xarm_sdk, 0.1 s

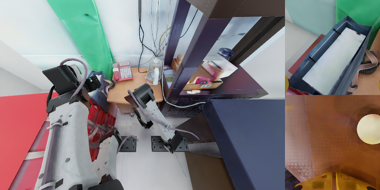R 284 4 226, 77 2 -64, 64 2 77, 3. L 278 321 577, 73 44 -53, 52 -85 0, 92. Camera 0 5 914, 52 0 -85, 0 -100 -1
right.set_servo_cartesian([283.5, 3.8, 226.5, 129.7, 0.1, 91.9])
right.set_gripper_position(25)
left.set_servo_cartesian([278.3, 320.9, 577.3, -179.9, -58.2, 31.3])
left.set_gripper_position(832)

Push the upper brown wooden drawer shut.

right.set_servo_cartesian([291.4, -4.8, 231.1, 128.3, 0.7, 90.0])
right.set_gripper_position(29)
left.set_servo_cartesian([278.1, 320.9, 577.1, -179.7, -58.2, 31.1])
left.set_gripper_position(830)
